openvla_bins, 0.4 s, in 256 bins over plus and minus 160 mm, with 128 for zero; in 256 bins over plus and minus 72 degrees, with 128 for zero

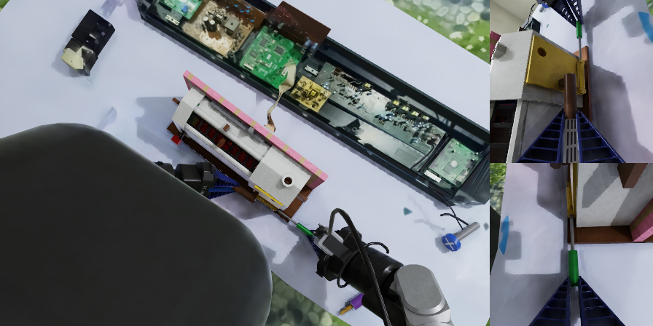R 153 165 950, -56 -29 78, 60 -79 15, 11. L -22 56 926, 87 11 48, -41 69 59, 16. Camera 989, 0 -18 -98

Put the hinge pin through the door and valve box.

123 125 129 128 128 128 0 128 128 128 128 128 128 0
